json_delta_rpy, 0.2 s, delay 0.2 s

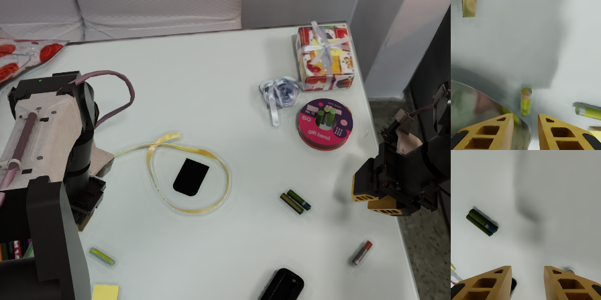R 337 -207 60, 0 50 -87, -35 -81 -47, 24. L 353 248 42, -26 27 -93, -43 -89 -14, 18. Camera 60 32 786, 46 -4 -89, -9 -100 0

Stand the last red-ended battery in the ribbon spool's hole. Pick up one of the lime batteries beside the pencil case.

{"right": {"position": {"x": -11.7, "y": 0.3, "z": -12.9}, "rotation": {"roll": -4.7, "pitch": 4.6, "yaw": -5.2}, "grip": 0.26}, "left": {"position": {"x": 0.1, "y": -0.1, "z": -0.8}, "rotation": {"roll": -0.1, "pitch": 0.1, "yaw": -0.3}, "grip": 0.18}}
